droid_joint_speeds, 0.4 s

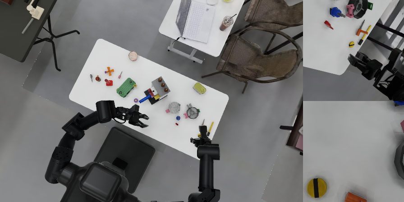R joints -66 -64 86 -81 -57 60 30, 426 -444 79, 4 13 -99, 50 -86 -9, 53. L joints -19 23 -28 -117 48 68 -24, 380 -59 221, 10 -88 -45, -83 -33 45, 49. Camera 423 -72 1383, 9 4 -100, 45 -89 0

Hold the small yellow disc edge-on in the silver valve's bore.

[-0.09, 0.22, 0.21, 0.36, 0.37, -0.13, 0.30, 0.50, -0.02, 0.03, -0.03, 0.01, 0.06, -0.03, 0.04, 0.54]
